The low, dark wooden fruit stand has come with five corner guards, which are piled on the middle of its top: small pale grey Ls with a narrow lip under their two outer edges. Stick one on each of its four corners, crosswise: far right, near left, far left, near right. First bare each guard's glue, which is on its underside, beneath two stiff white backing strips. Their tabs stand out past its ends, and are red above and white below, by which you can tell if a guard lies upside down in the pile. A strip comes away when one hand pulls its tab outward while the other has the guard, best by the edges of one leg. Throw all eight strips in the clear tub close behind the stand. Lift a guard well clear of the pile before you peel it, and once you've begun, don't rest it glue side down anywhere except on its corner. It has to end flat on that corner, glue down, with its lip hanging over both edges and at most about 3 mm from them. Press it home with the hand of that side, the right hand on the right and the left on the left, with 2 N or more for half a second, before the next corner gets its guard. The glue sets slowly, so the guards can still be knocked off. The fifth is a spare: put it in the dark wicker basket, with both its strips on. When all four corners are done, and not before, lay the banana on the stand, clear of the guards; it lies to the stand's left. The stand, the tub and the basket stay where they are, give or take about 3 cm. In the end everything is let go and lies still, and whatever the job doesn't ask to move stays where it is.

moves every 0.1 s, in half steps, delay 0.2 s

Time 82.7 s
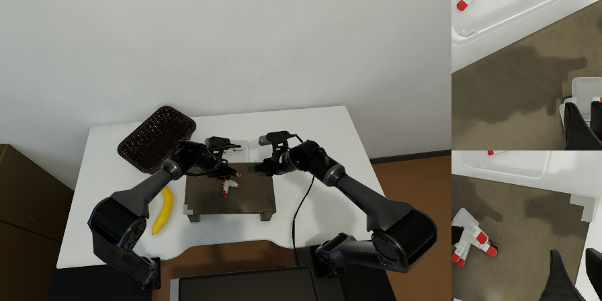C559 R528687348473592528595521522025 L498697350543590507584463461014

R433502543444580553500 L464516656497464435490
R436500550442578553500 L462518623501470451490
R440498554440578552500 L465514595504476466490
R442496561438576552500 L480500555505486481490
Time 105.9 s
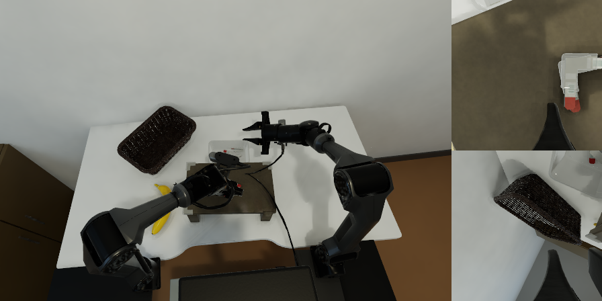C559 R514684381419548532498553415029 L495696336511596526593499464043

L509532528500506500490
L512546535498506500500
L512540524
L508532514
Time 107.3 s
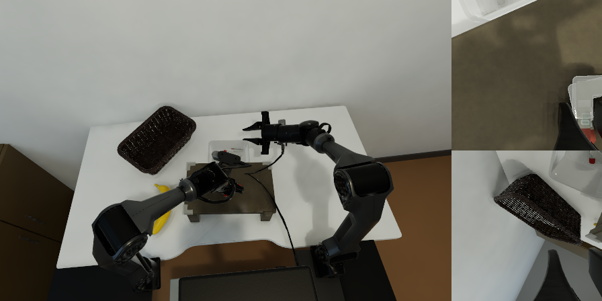C559 R514684381419548532498553415029 L496703341512596525592499462024

hold
hold
L500500500500500500484
L500500500500500500484
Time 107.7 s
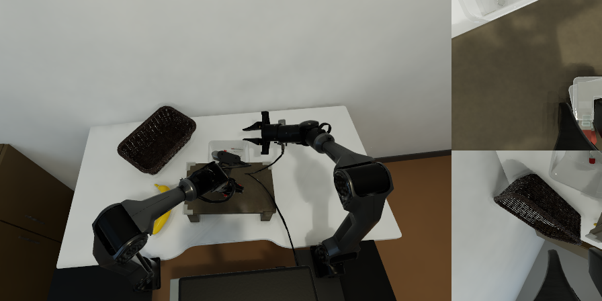C559 R514684381419548532498553415029 L496703341512596525592498462024

L500500500500500500493
L500500500500500500494
L500494500500500500494
L500488500500500500494
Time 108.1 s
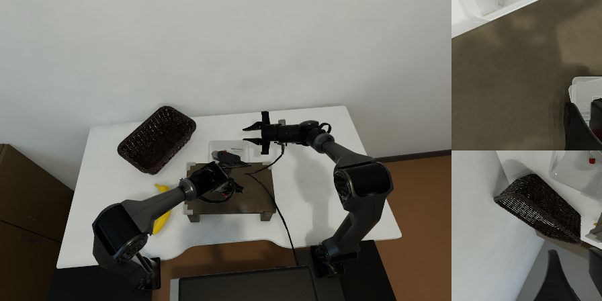C559 R514684381419548532498553415029 L496703341512596525592498462015

L500478500
L500470500
L507466507498488489490
L511464516496474477490
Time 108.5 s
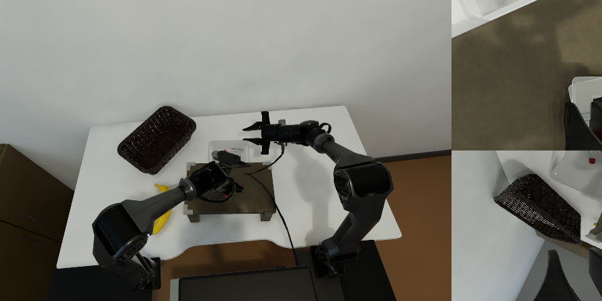C559 R514684381419548532498553415029 L496703341512596525592499461015

L520458538491448458490
L529450556486428443490
L531450577482414432490
L529458586476410431490
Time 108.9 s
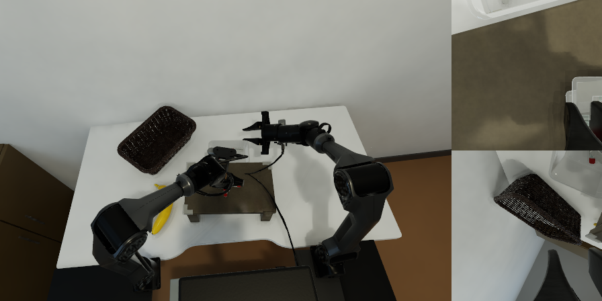C559 R514684381419548532498553415029 L497700344519595523597485479015

R493500503502498500500 L521472597471408432490
R489498506 L514478604469406434490
R474502512504492501500 L500484612469406434490
R462508520504490501500 L492490616467406435490
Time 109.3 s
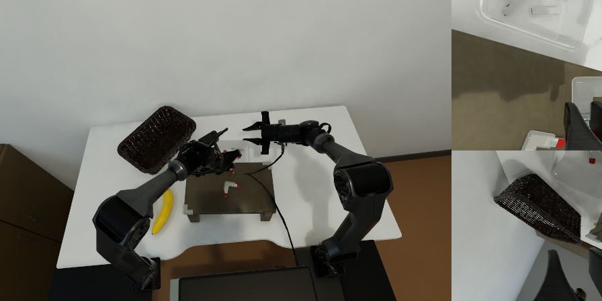C559 R514684381419548532498554416029 L499696357541588526582453532015

R454520518502488500500 L476502622466406437490
R454530516500488500500 L466510622466408439490
R457536513498488500500 L466512602472426450490
R459540511496490499500 L470510578480442462490
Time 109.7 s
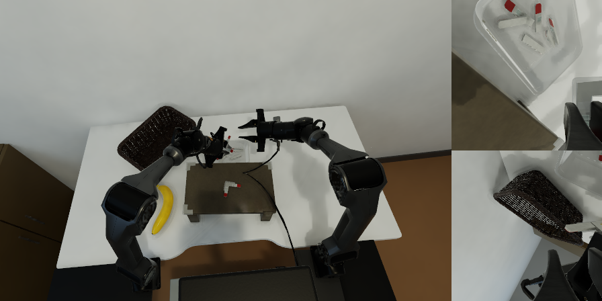C559 R509685384417548530502555417029 L496699375552578536532443576015

R468534509496492499500 L486498546490468478490
R475528506496494499500 L498490524498484487490
R483518503 L504484511501496494490
R488510500 L505484507
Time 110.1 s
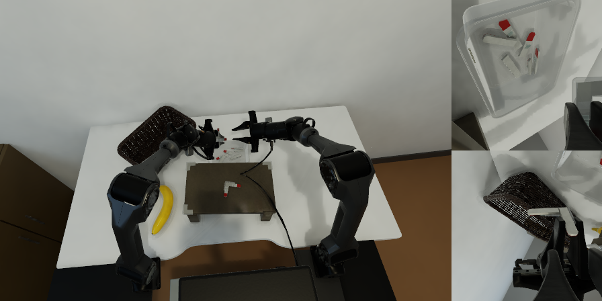C559 R504690386416549525506553416029 L491704385553573543497451587015

R490508500 L503486505
R492506501 L503488505
R492506501 L504490503
R492506501 L502492500
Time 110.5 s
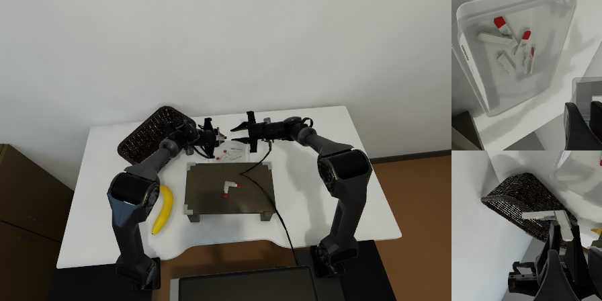C559 R503691386416549524506553415029 L491703386554572544495450587015

R494506499
R496504499
hold
hold
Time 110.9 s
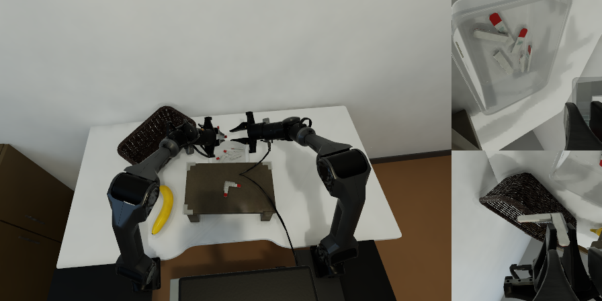C559 R503692386416549524507553415029 L492702386554571545495450586015

hold
hold
R491504503
R481510503500500502500
R470520507
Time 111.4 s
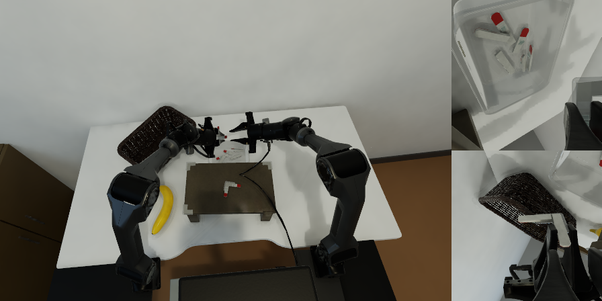C559 R502692386416549523507553415029 L492702386554572544495450587015

R468526511
R476522512
R484516511
R492508509
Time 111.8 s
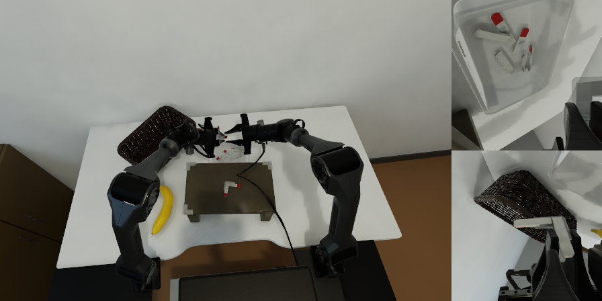C559 R497695386415548522508552415029 L492702386554572544495450587015

R499504508
R501502506
R503502505
R503502505502502500470
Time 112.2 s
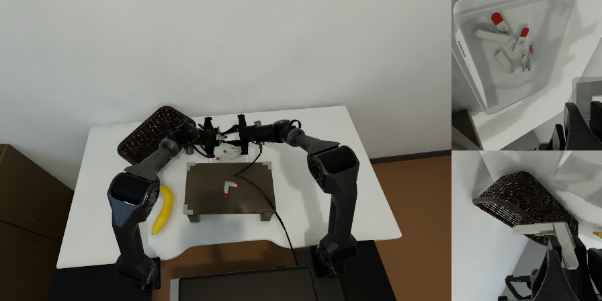C559 R495697387415548522507552415029 L492702386554572544495450587015

R503502505500502500470
R504502503500502500485
R504504501500502500491
R502504500500502500491
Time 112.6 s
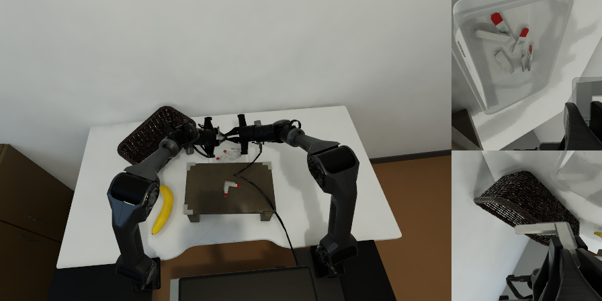C559 R495697387415548523507553415009 L492702386554572544495450587015

R502504500500500500491
L502500500500500500514
L502500500500500500512
L502500500500500500508
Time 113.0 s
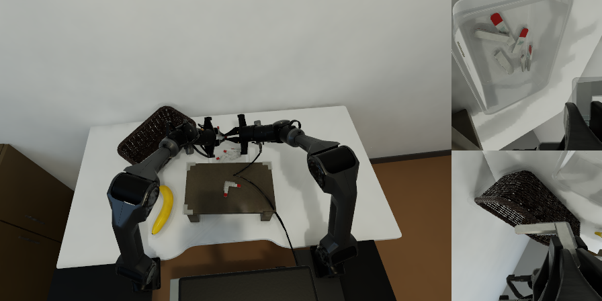C559 R495697387415547523507553416009 L491702386554572544495450587016

hold
L491490492
L482478485
L474472477
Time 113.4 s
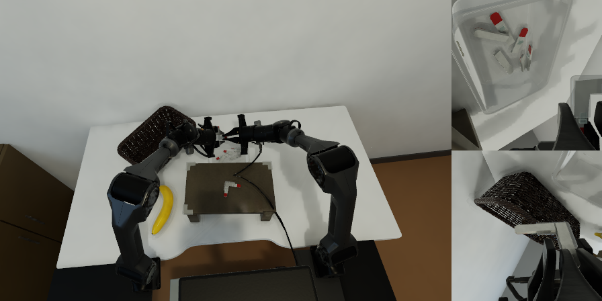C559 R495697387415548523507553416009 L491702386554571544495450587025

L468476472
R500496500504498499491 L471488481487490492500
R500492500511496496491 L475498492477480480500
R502486502526494492491 L475500504457462456500
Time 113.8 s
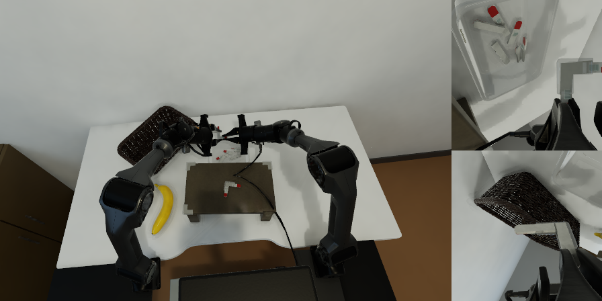C559 R495697387415548523507553416009 L489695384555570546493449586025

R501478504536490490491 L476496512441446435500
R501470504545488488491 L478494519431440421500
R501460506547488488491 L481494525426440414500
R501458506547490488491 L489492528426446412500
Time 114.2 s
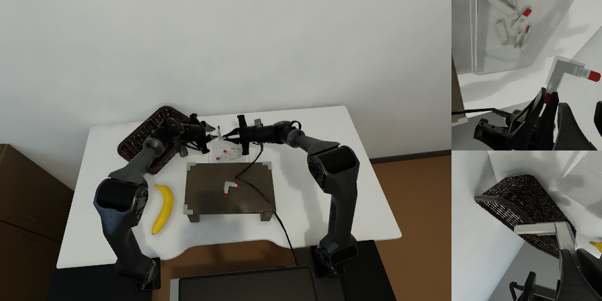C559 R496697388416549525513563423009 L485692384562565544463474589025

R499460504547490488491 L492488531426450412500
R500466502539492489491 L497490526440462426500
R500470502530492491491 L498492520452472441500
R498476502519496495491 L500500510472486465500
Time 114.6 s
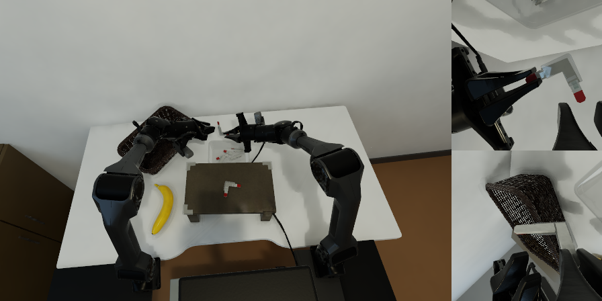C559 R497692389418548531523578441009 L484689388575549544438531572025

R498480500511498498491 L501506504485494483500
R496482499506500499491 L500510502491498492500
R496482499 L500512500492498497500
R496484499 L500512500494500497500
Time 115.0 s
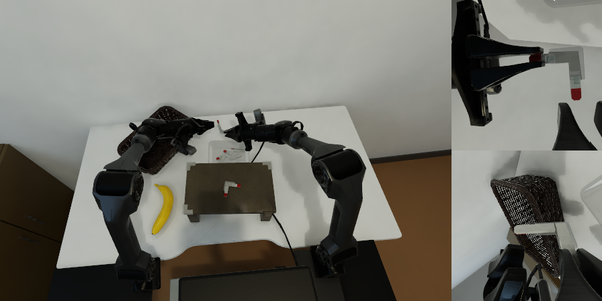C559 R497691389419548533527581449009 L485686389579540545439552560025

R496482499 L500512500
R498486500 L500512500
R498492500 L500506500
R500496500 L500502500
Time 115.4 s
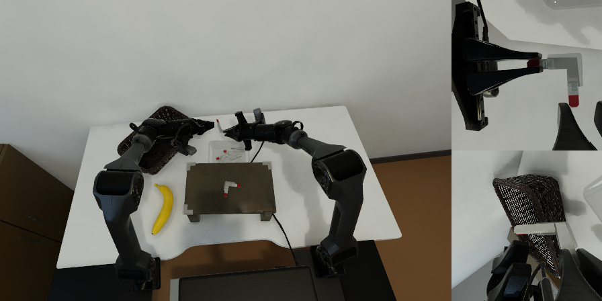C559 R496689389419547534527582450009 L485687389580540545440554559025

hold
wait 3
L509508504
L517514509498500500500
L530522515
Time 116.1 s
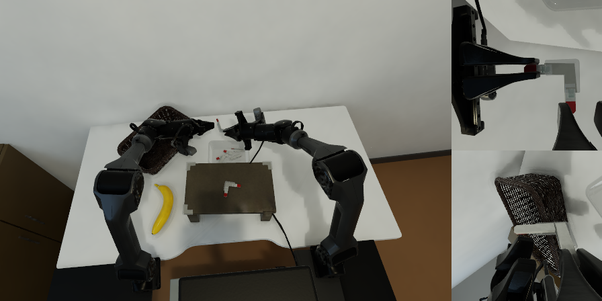C559 R496689389419547534527582450009 L485688389580540545440555558025

L542524518498500502500
L536520516
L526512513
L513506508
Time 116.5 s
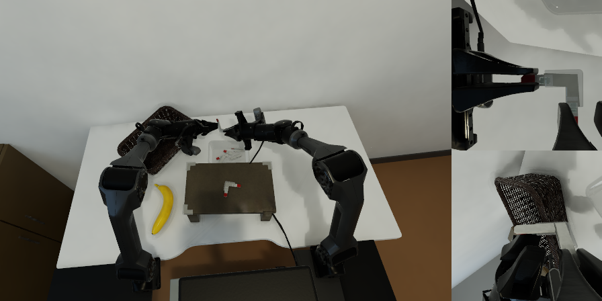C559 R496689389419547534527582450009 L489691391581541543441556558025

L505502507
L503500505
L503500505
L503500505
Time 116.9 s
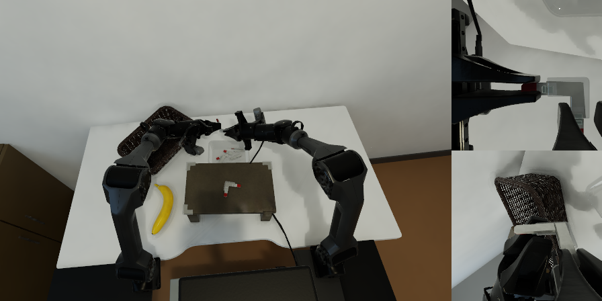C559 R496689389419547534527582450009 L491692392580541543441556557025

L503500505
hold
hold
hold
hold
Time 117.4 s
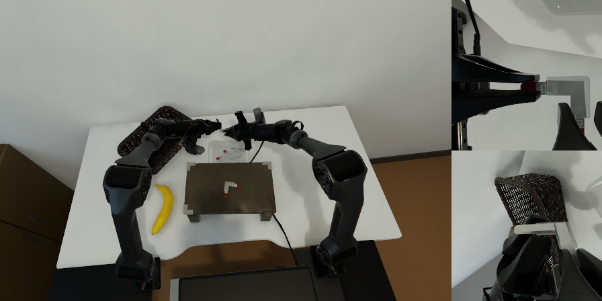C559 R496689389419547534527582450009 L491692393580541544440556557025

hold
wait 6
L500500500500500500483
L500500500500500500483
L500500500500500500492
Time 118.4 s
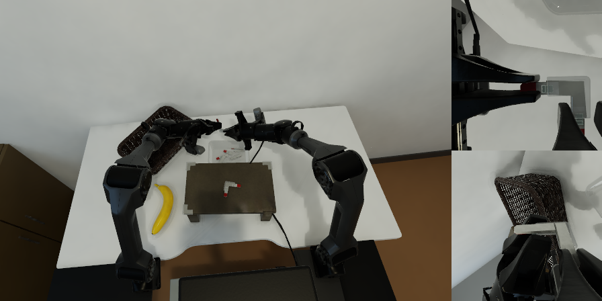C559 R496689389419547534527582450009 L492692393580541544440555557021

L500502500500500500494
R503496496 L500500500500500500494
R507492493 L500500500500500500494
R517484485
R523478476
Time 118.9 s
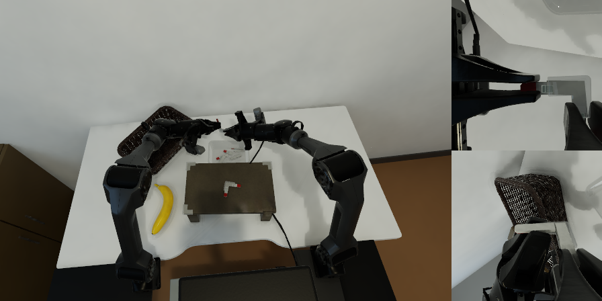C559 R497689389419547535527582450009 L492692393580541544440555557015

R526472470 L496502501
R526470468 L493504503
R521478471 L496502501
R516488476
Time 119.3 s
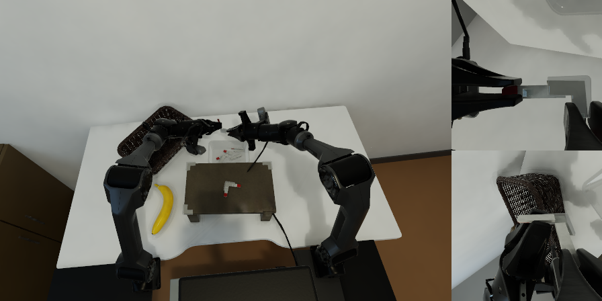C559 R500685386420547536527583451009 L493692392580541543440556558015

R511498484
R508504491
R507508495496500499521
R505508495496500501521
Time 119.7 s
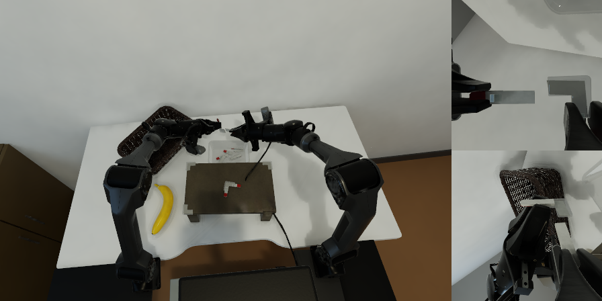C559 R502681383419547535527583451009 L492692393580541544440555557015

R503514494489502502515 L503504492510508512490
R503520494483502503500 L509506485520514524490
R499528496470506507500 L512510476544530550490
R496536497462508509500 L516508466562542572490
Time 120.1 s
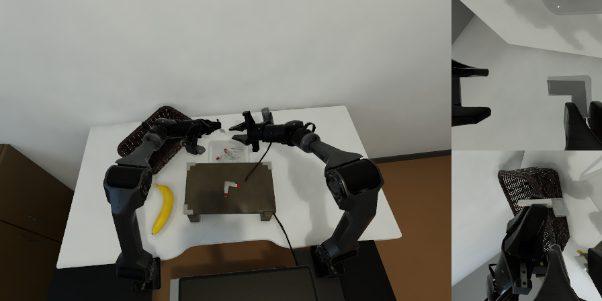C559 R502682383419547535526582449029 L492693393579542544439553559015

R493542503455510512500 L515510464574552584490
R490540510455510512500 L510514467578556587490
R493536517455510512500 L506522477576560587490
R496534522457512513500 L503524482574564586490
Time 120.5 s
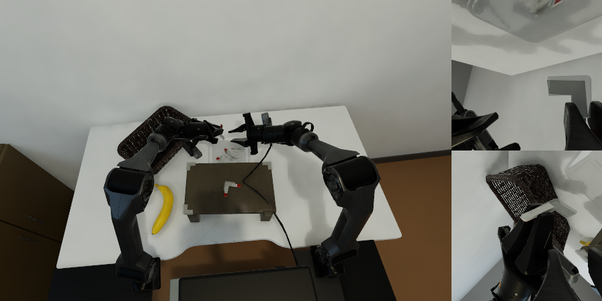C559 R502686382418549529519572433029 L492697389571557542445508583015

R503524519466512510500 L502518490561554570490
R507518516472510507500 L501510492547544553490
R506512509483506503500 L501500496529526530490
R503510505489502502500 L502492498518512515490
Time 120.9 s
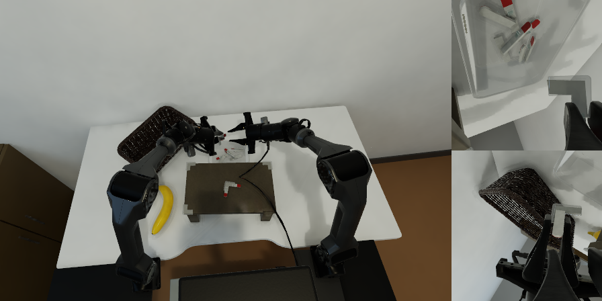C559 R501691385416549525510558419029 L491702387558570543482460590015

R502512502 L502488500511506506490
R502512502 L502488498508504503490
R502512502 L502486498506502503490
R502512502 L504486499
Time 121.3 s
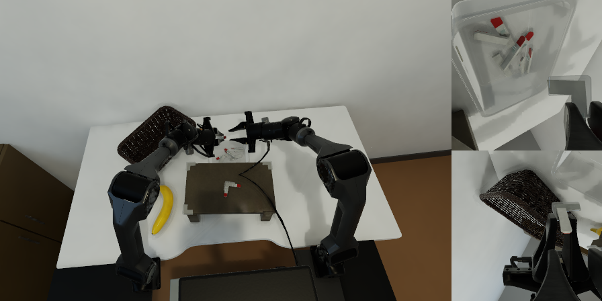C559 R502691385416549524508554416029 L491703387555571544492452587015

R502508502 L504488499
R500504502 L502492500
hold
hold
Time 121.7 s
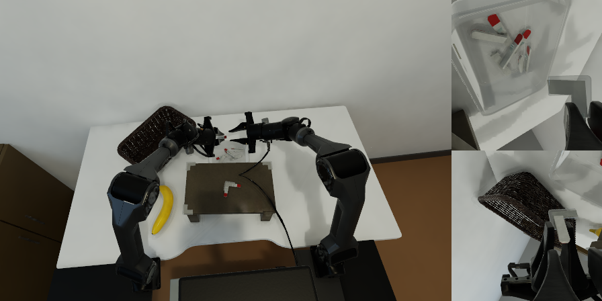C559 R502692386416549523508553416029 L491702387555571545494450586014

hold
hold
R491506503
R483514505498498498500
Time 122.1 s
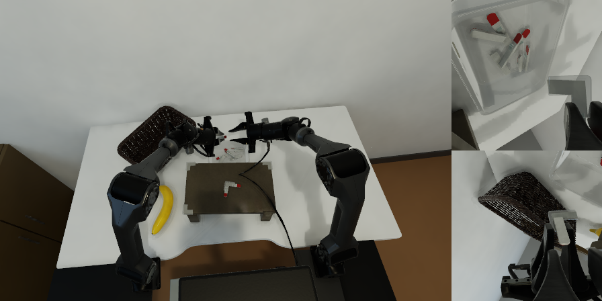C559 R502692386416549523508553415029 L491702387554571545494450586014

R472522507
R466526510
R468524507
R476518508
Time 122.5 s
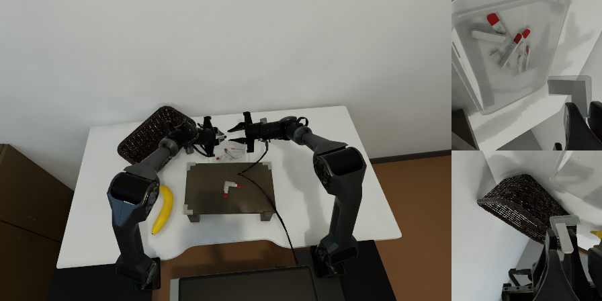C559 R500694387416550522508552415029 L491702387554571545494450586015

R485508505
R491502505
R493498503
R495498503
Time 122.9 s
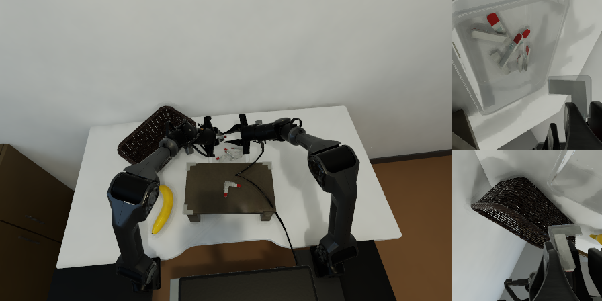C559 R497698387416551521509551414029 L491702387554571545494450586015

R495500503502500498470
R495498503502500498470
R496500501500500498486
R498500500500500498492
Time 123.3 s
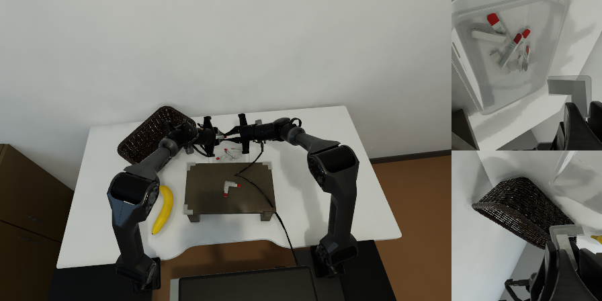C559 R496697388417551522509552415011 L491702387554571545494450586015

R503496496500500498492
R507490495500500500492
R518480491
R525470484
R530462479
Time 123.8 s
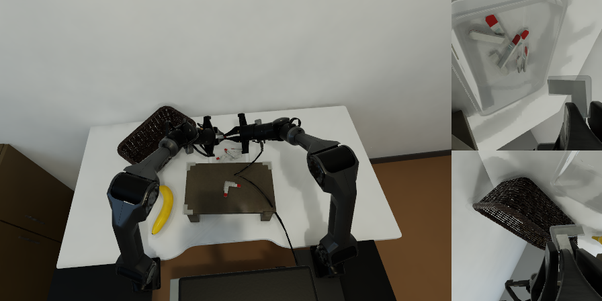C559 R496697388417551522509552415009 L491702387554571546494450586015

R534456478 L498504500
R530460479 L495506503
R524468480 L496506501
R515480484 L498506502
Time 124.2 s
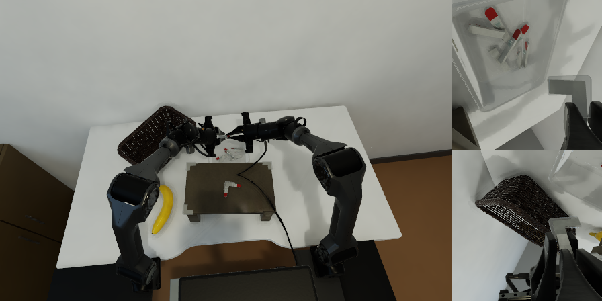C559 R500693386417551523509552415009 L492701387555570545494449586015

R512490488 L498506500
R510496492498498500522 L520494479512524510490
R510496492498500500522 L542482459524546523490
R531486487498504500491 L565468432538572535490
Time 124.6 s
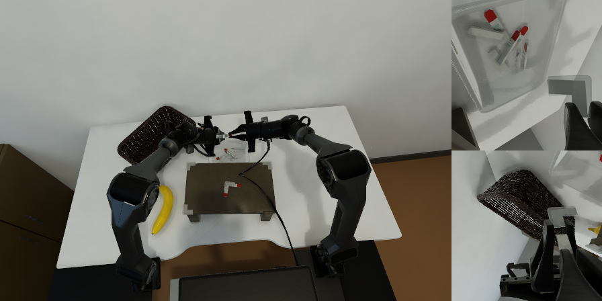C559 R501690385417551523509553416011 L492701387555570545495449586015

R554474483500510500478 L581456411548590541490
R582472462513502484490 L579460400553600546490
R598474442526492470500 L573470397555602546490
R603494423542468445500 L563482395555602546490
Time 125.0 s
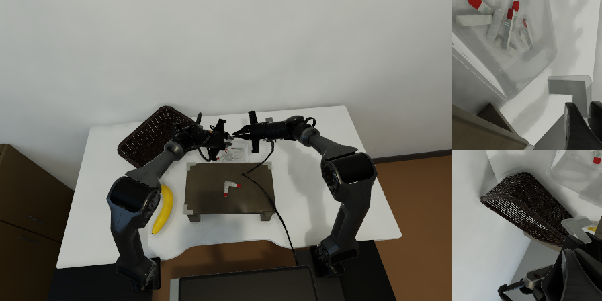C559 R507688383418551525507553415004 L501696379559572538535436568015

R603512411554450424500 L557490394555602546490
R611520412558438413500 L549496395555604544490
R620522420559436407500 L543500394553604544490
R634516434558436405500 L537504395552606542490
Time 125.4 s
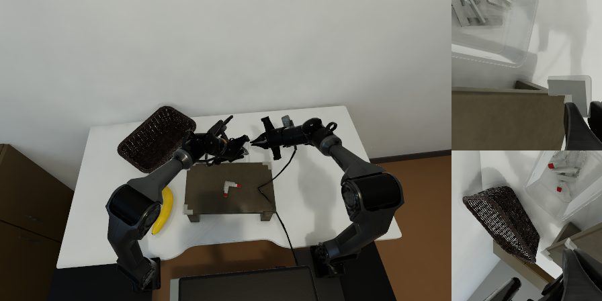C559 R522685371432568526539564434004 L513692364559577525576437515015

R642510442556438402500 L530508398552606542490
R648498453552440402500 L524514401552606540490
R653490462550442401500 L519518402550606539490
R626484476539454418500 L513530405546608539490
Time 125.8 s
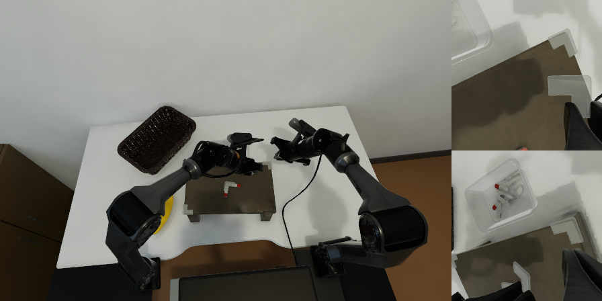C559 R542686359463587531586545477004 L522692348552584514578459452015

R600482485530464434500 L508540408544610540490
R558486496517480462500 L502542419536600535490
R530492501509492481500 L498540429531590532490
R513496504505498493500 L500530453519558522490
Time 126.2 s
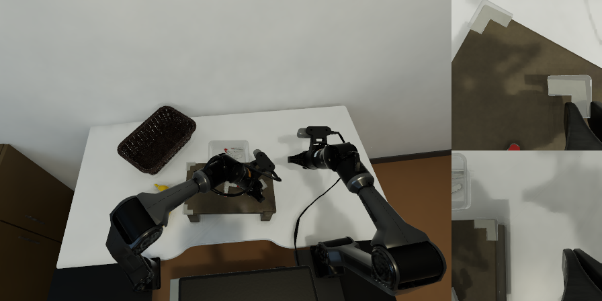C559 R560684353492590543600506508004 L526696332541591507539490408015

R508498503 L501522472510530514490
R506498503 L503516484503512507490
R506498503 L504512489501508504490
R504498503 L506510489499506504490
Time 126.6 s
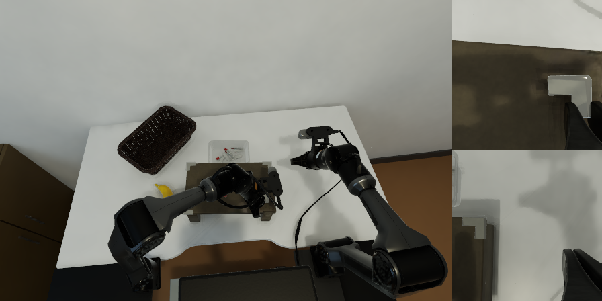C559 R562683353495589545599501510004 L528700325533594505509502400015

L508508489500506502490
L505506493
L505502495
L505502495
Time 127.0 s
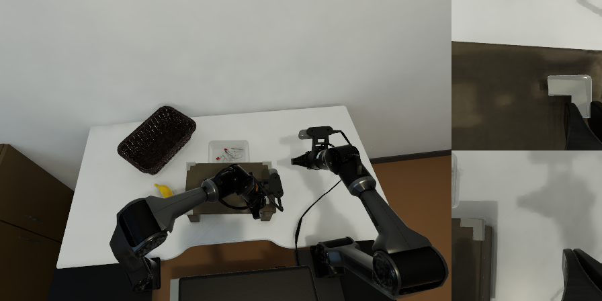C559 R562683354495589546599500511004 L528701324532595504508502400015

L505500495
L505500495
L505500497
hold
hold
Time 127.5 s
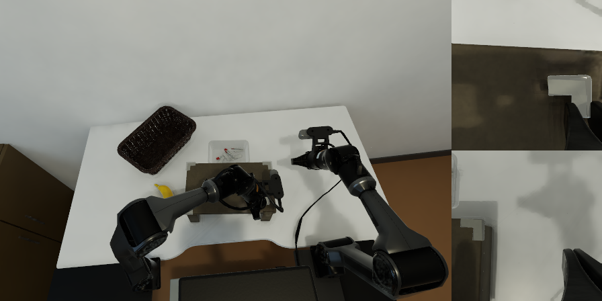C559 R562683354495589546599500511004 L528702323532595504506502400015

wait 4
L510502492500502500490
L517506485500506502490
L526510478500508502490
L527512476500510502490
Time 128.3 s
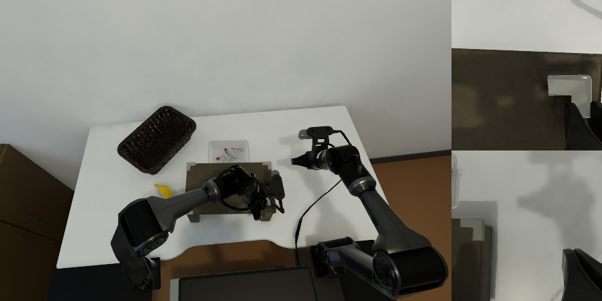C559 R562683354495589546599500511004 L529702322532595504505502400015

L522512480500508502490
L515510484
L508506491
L505506497
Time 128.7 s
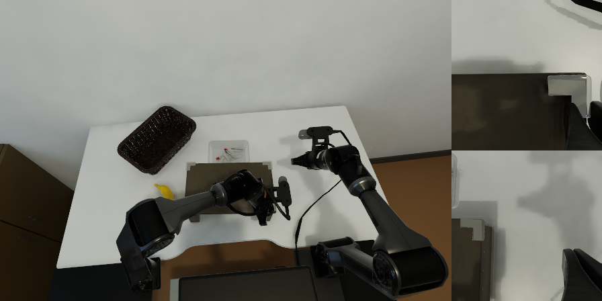C559 R562683354495589546599500511004 L534704318531595501500502400015

L504502501
hold
L501500504
L499500504
